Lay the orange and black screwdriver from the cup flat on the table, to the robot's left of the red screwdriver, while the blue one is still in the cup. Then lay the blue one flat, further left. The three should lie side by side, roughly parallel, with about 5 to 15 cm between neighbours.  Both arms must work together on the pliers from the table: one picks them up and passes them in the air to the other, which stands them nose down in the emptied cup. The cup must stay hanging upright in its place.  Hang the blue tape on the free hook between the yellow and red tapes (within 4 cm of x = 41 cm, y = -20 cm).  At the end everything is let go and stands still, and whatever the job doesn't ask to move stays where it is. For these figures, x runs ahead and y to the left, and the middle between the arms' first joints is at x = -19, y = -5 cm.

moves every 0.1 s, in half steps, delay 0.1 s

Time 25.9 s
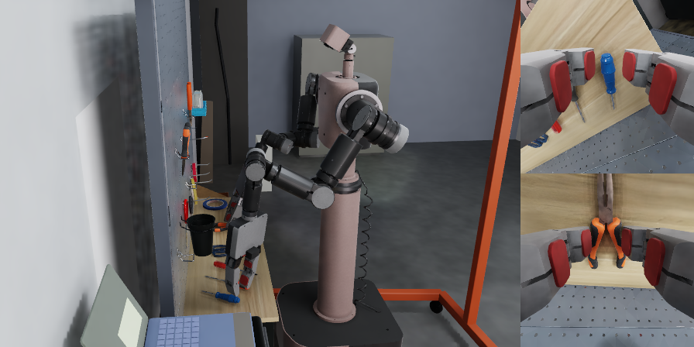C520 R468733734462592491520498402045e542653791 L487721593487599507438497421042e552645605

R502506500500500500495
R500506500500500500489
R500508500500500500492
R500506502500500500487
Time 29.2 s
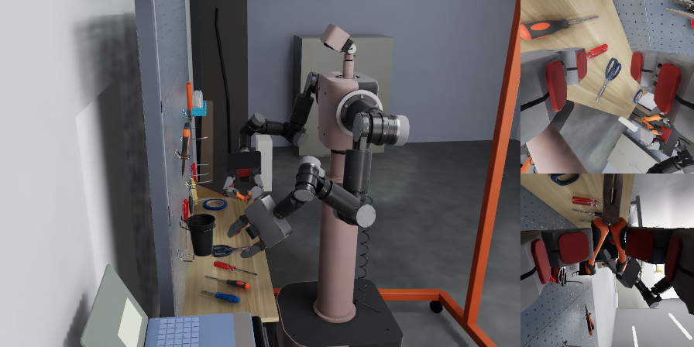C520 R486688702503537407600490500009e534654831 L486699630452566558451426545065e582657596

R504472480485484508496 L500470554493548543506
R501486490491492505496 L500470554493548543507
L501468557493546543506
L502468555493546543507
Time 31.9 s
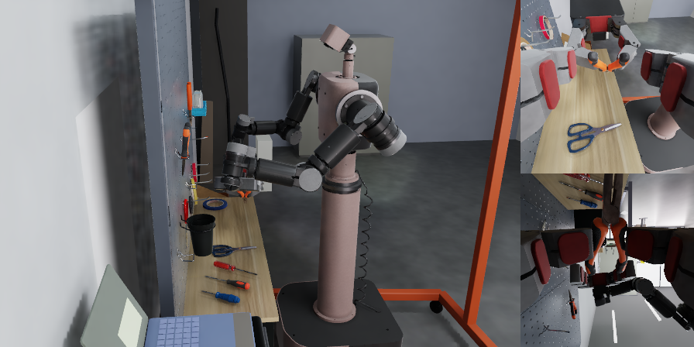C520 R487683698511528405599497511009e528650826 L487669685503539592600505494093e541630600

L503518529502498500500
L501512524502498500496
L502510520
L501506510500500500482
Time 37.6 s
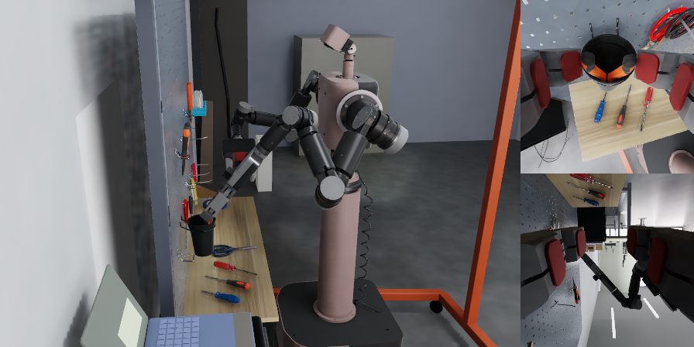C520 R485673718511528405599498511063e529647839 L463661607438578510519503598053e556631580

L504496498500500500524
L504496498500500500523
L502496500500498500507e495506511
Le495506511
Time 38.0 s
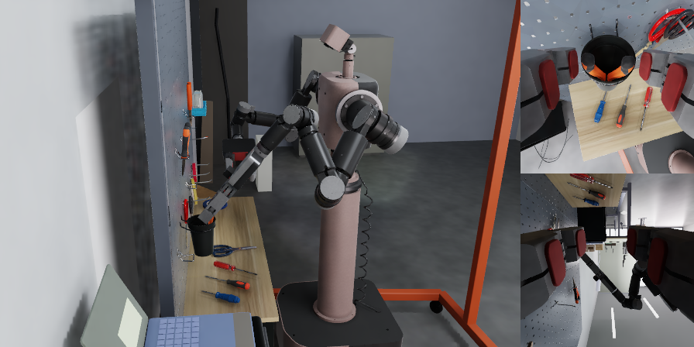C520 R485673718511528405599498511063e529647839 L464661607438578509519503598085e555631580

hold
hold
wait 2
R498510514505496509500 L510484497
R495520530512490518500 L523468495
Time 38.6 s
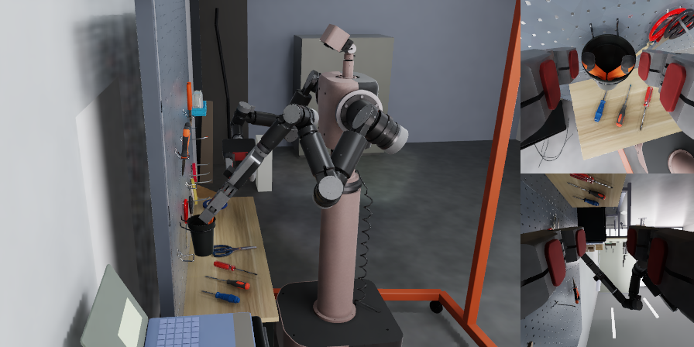C520 R485673719511529405599499511063e528646839 L464660607438578509518503598084e554630582

R487534557525482531500 L531454494
R485544577531474542500 L535442496
R478548586535470546500 L526446501
R476550588537468549500 L519458506e436480599
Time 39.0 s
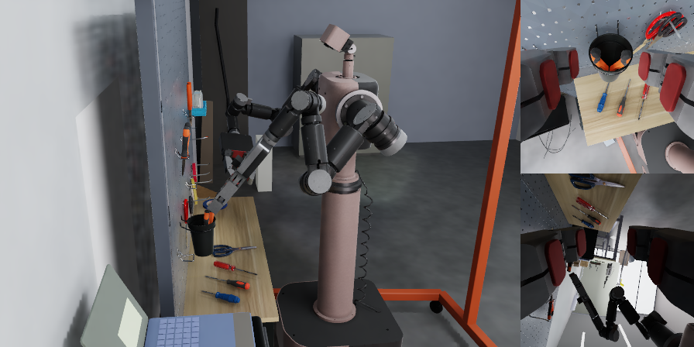C520 R483681732516550415594520529063e522639842 L471650605439579508518504598084e545627590

R472552587537466549491 L509478507e467486555
R470556587537464547491 L499492508
R465556589537462543488
R465558589539462543490
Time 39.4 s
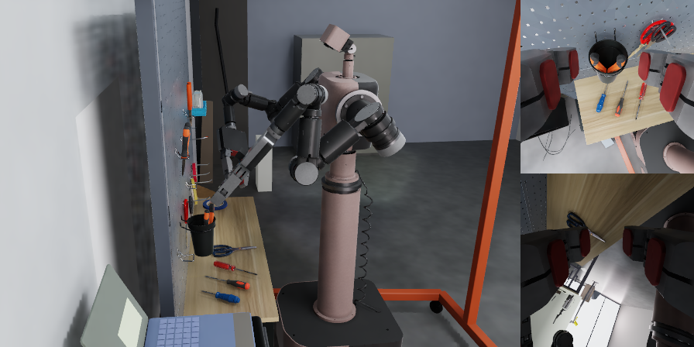C520 R477694751513577437570537560045e516629843 L473646606438578509518503598084e538625602

R461554590540460541491
R461554592540458539491
R455552591538458537490
R453554591538456533488
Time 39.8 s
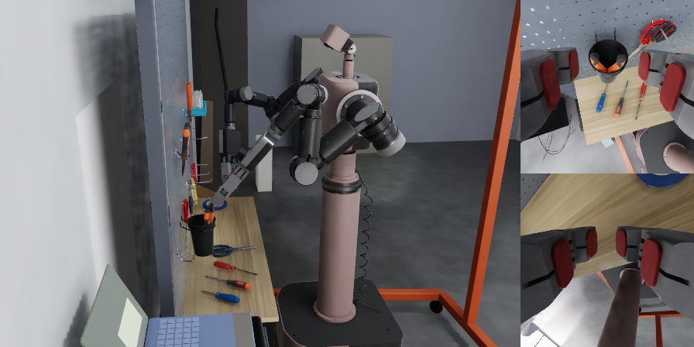C520 R468706772501594466535532588025e513625842 L473646606438578509518503598084e538625602

R442554586537458525500
R433550577534460518500
R434544561529468513500
R446542548523476511500e495514457
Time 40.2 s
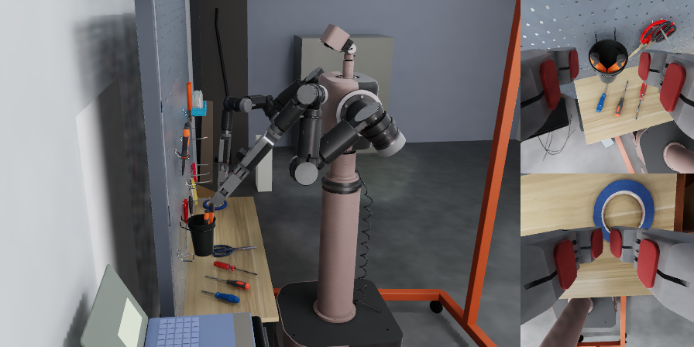C520 R455718791490599491501509600019e511623838 L473646606438578509518503598084e538625602

R467540524511488505500e506528468
R488542503502496500500
R498524502
R500506500
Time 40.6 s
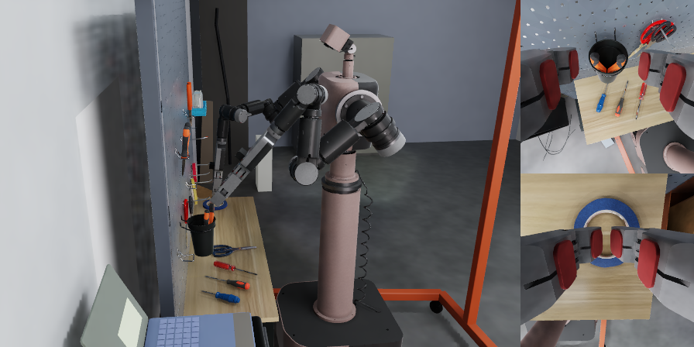C520 R448726795487599498493501600020e510626832 L473646606438578509518503598084e538625602

hold
hold
hold
hold
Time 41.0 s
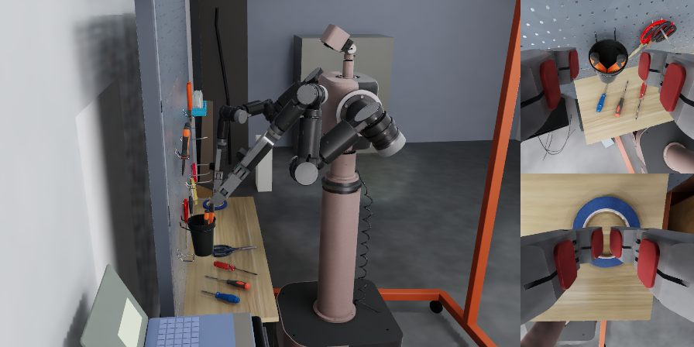C520 R448726795487599498493501600019e510626832 L473646606438578509518503598084e538625602

hold
hold
R498514500
R496528500502500502500
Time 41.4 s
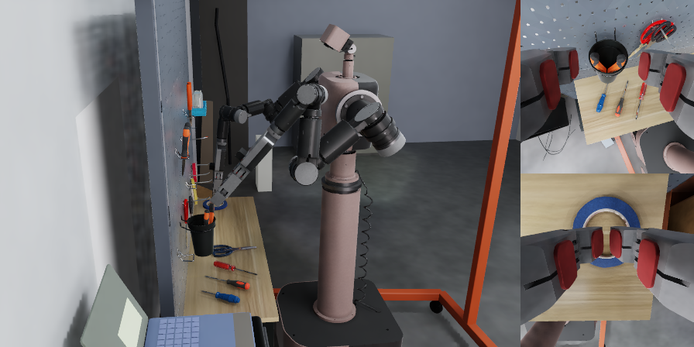C520 R448727795487599498492501600018e511627832 L473646606438578509518503598084e538625602

R496530500
R498530498
R500524500e513526489
R502520500e513528491
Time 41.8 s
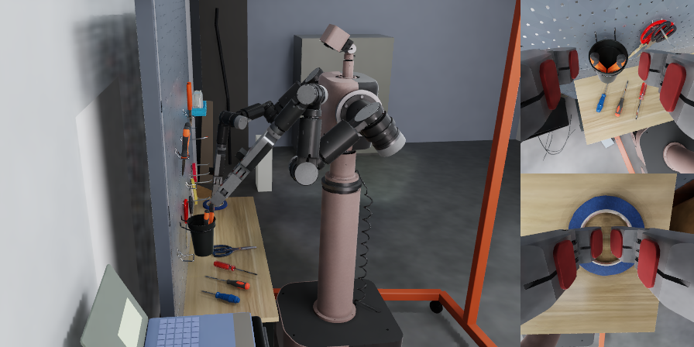C520 R447732795486599499492500600020e511629830 L473646606438578509518503598084e538625602

R502514496498500502514
R500508498500500502514
R500504498500500500524
R502500500500500500521
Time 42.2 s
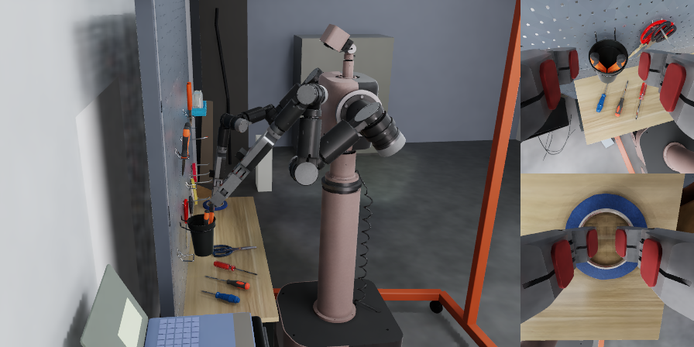C520 R447735794485599498492500600032e513632829 L473646606438578509518503598084e538625602

R500500502500500500515
R500500502500500500510
R500500500500500500510
R500500500500500500510
R500492500500500500510
R502484500500500500510
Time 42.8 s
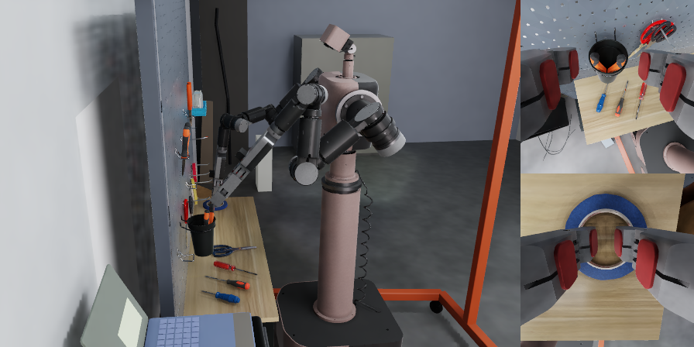C520 R447735794485599498491500600038e513632829 L473646606438578509518503598084e538625602

R506472501500500500510
R508464501500500500510
R508470501500500500510
R506474501500500500510
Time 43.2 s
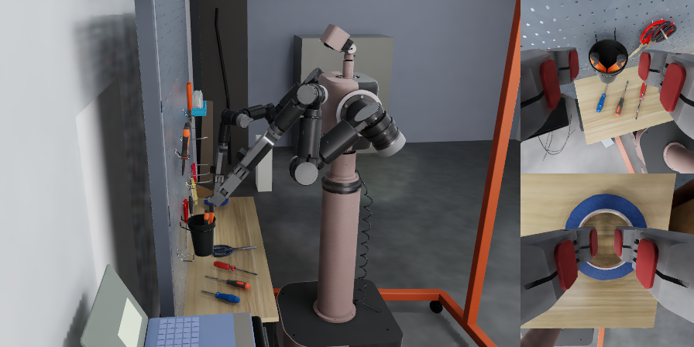C520 R449729795485599499491500600038e513631831 L473646606438578509518503598084e538625602

R504486500500500500510
R500498500500500500510
R500500500500500500511
R500500500500500500511
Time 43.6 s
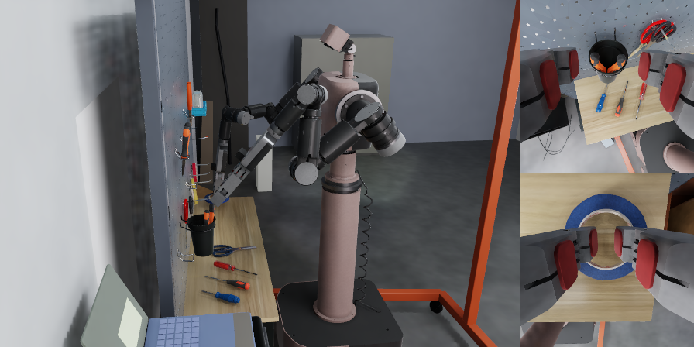C520 R449727795485599499491500600038e513632832 L473646606438578509518503598084e538625602

R500500502500500500510
R500500500500500500510
R512490487499500508510
R525480475500500516510
R544470453496498532511
R558464436493496543511
R569472430488494547511e614610509
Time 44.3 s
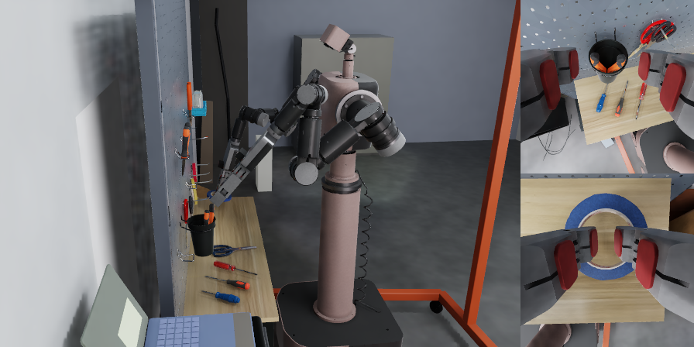C520 R455720787466594497492500600038e523642837 L473646606438578509518503598084e538625602

R576480418482494546511e666632479
R553468424482492550511
R537456426482488554511e728580482
R522436436485488557511e690536510
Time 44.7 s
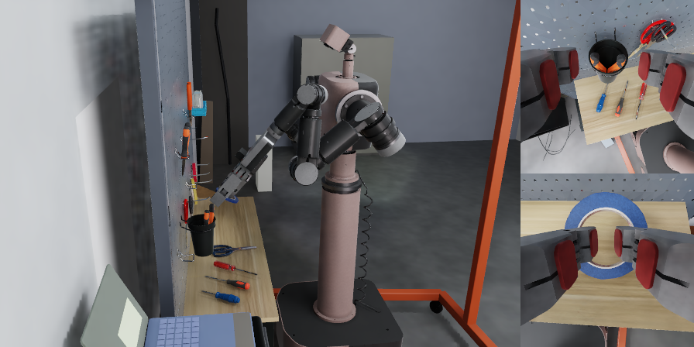C520 R464713772434574485485507599038e552663837 L473646606438578509518503598084e538625602

R513424439488486551511e621500530
R499416441490486547511
R492416449495488544511
R480422449496490538511
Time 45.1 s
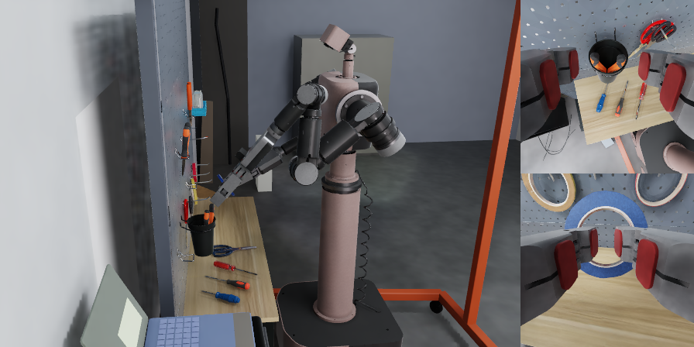C520 R465694758413541471472507596038e578666840 L473646606438578509518503598084e538625602

R467428454496492532511e510504481
R469446468497494522511e517504476
R476468481497498512511
R487484490499498506511
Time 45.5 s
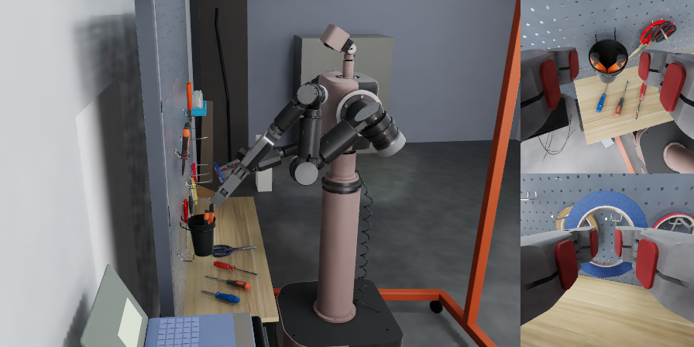C520 R459680749409521465465503594038e579666838 L473646606438578509518503598084e538625602

R496496498500500502511
R500500500500500500511e511500495
R500500500500500500511
R500502502500500500511
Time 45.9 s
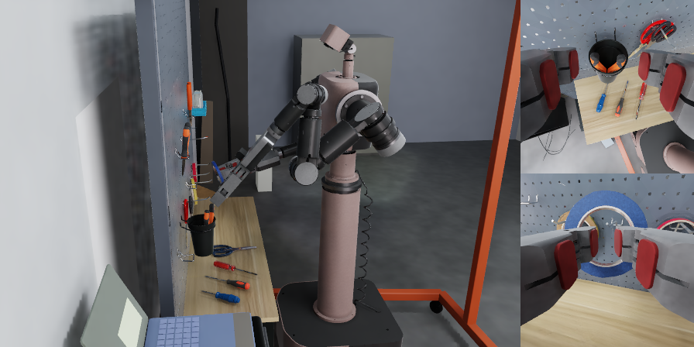C520 R458679748409520465465503594038e579666838 L473646606438578509518503598084e538625602

R500500500500500500511
R500500500500500500511
R500500500500500500511
R500500500500500500511
R483504494500500500511
R465508490500500498511
R455508489500500498511
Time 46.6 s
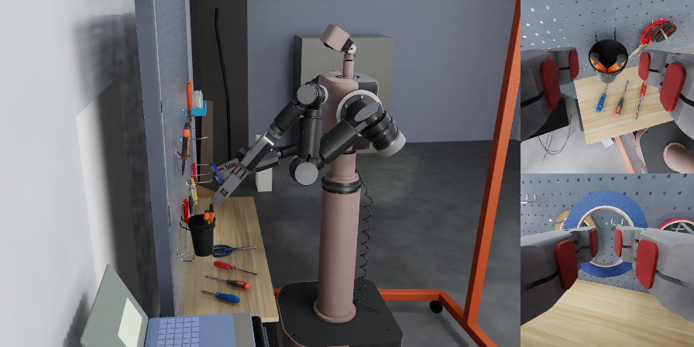C520 R456680748409520465465503594038e578667836 L473646606438578509518503598084e538625602

R449508486500500500511e481506472
R449510490500500500511e481504474
R448510496500500500511
R450512496500500500511
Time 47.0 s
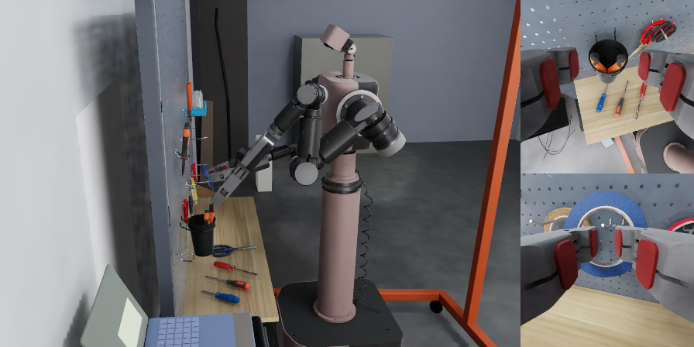C520 R445682745409521465464503593038e572667832 L473646606438578509518503598084e538625602

R452512496500500500511
R466514498500500500511
R480516500500500500510
R488518499500500500510
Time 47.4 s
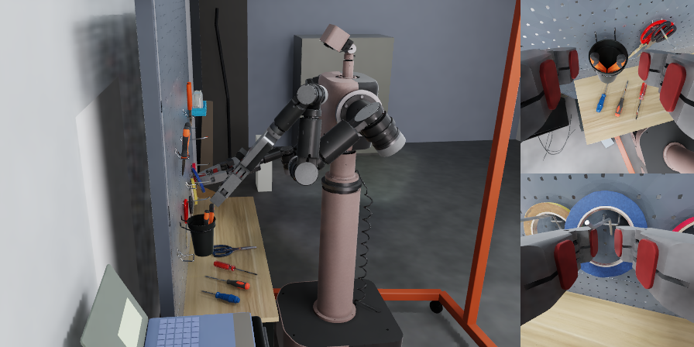C520 R436686745409521465465504593038e565667830 L473646606438578509518503598084e538625602

R492518499500500500511
R496510500500500500511
R500500500500500500510
R500500500500500500510
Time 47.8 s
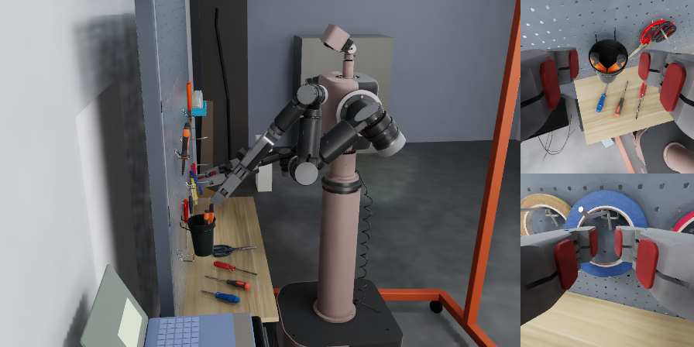C520 R435688745409521465465503593038e564667830 L473646606438578509518503598084e538625602

R500502500500500500511
R500500500500500500511
R500500500500500500491
R500500500500500500491
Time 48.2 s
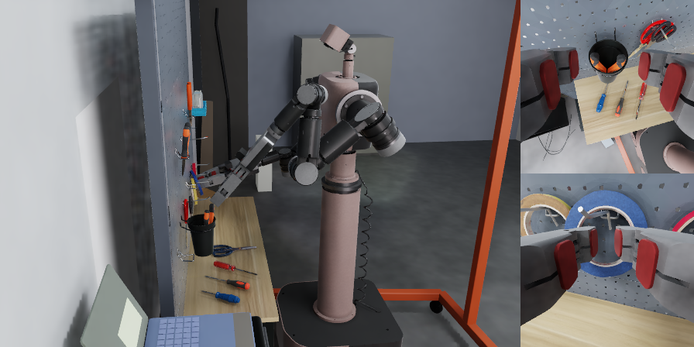C520 R435688745409521465465503593038e564667830 L473646606438578509518503598084e538625602

R513502506
R529500511500500500505
R541502515500500500522
R548504518500500500521
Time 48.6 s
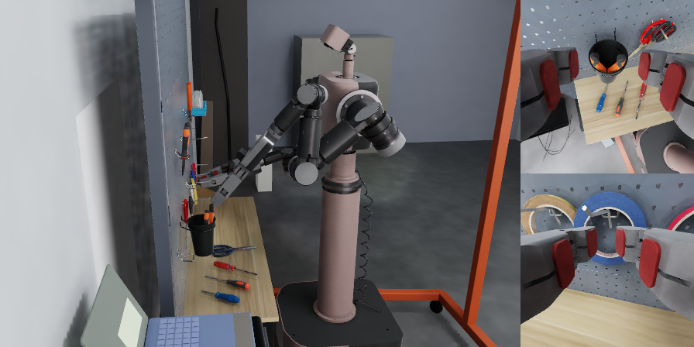C520 R439688746409521465465504593042e567667832 L473646606438578509518503598084e538625602

R562504521500500500522
R572502525500500500515
R556502519500500500505
R539502513
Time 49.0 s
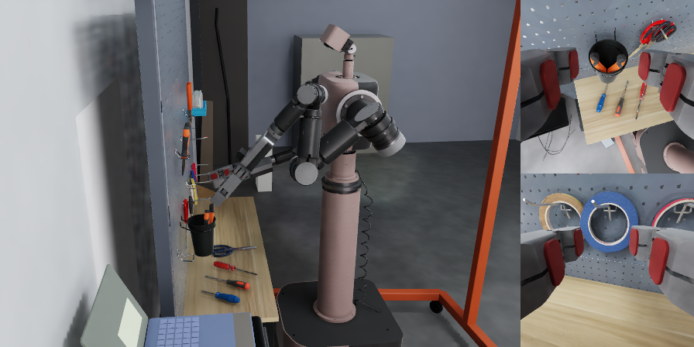C520 R452688750409520465465504593070e577666838 L473646606438578509518503598084e538625602

R519502506
R506502501
hold
hold
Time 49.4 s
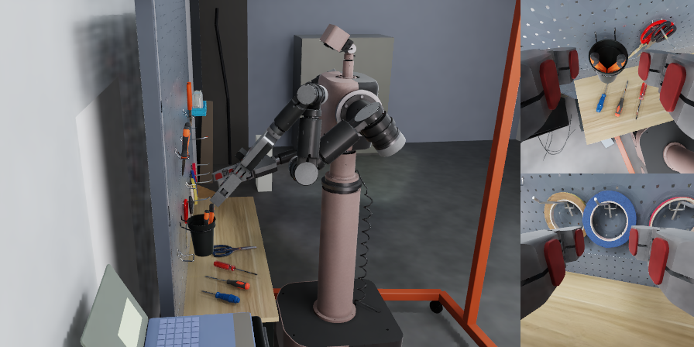C520 R455688752409520465465504593071e580665840 L473646606438578509518503598084e538625602

hold
hold
hold
hold
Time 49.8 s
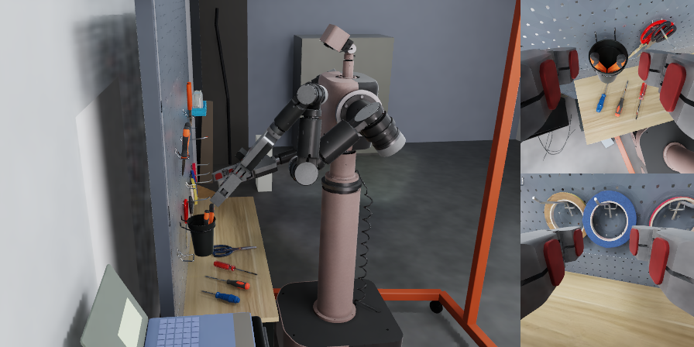C520 R455688752409520465465504593071e580665840 L473646606438578509518503598084e538625602

hold
hold
hold
hold
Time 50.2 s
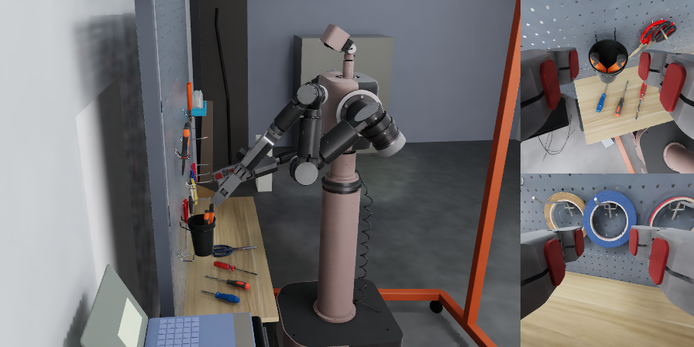C520 R455688752409520465465504593071e580665840 L473646606438578509518503598084e538625602

hold
hold
hold
hold
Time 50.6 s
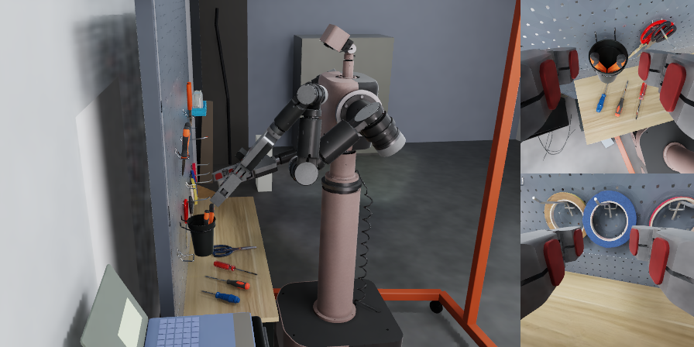C520 R455688752409520465465504593071e580665840 L473646606438578509518503598084e538625602

hold
hold
hold
hold
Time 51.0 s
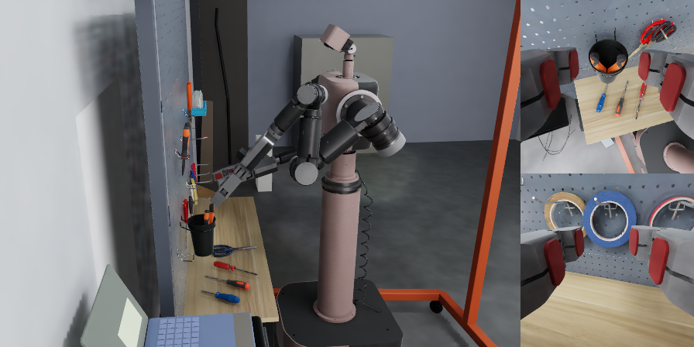C520 R455688752409520465465504593071e580665840 L473646606438578509518503598084e538625602

hold
hold
hold
hold
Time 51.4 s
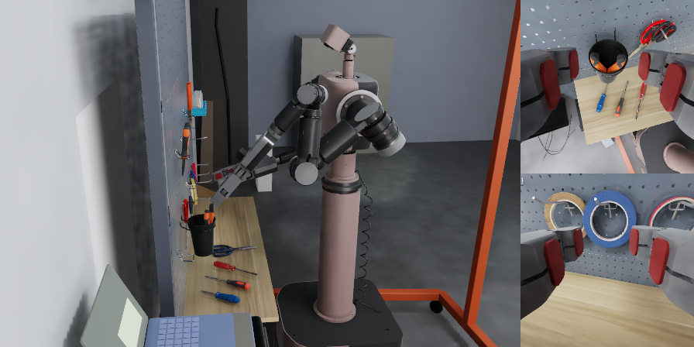C520 R455688752409520465465504593071e580665840 L473646606438578509518503598084e538625602

hold
hold
hold
hold
